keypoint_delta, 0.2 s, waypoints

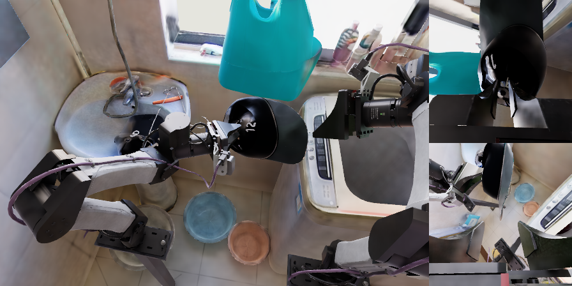R 259 500 405, -67 57 47, 74 48 47, 69. L 60 595 481, 96 9 27, 1 93 -36, 21. Camera 1288, 0 80 59, 100 0 0

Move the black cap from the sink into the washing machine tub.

R500500500503502502496498498 L498502500500478513500517496
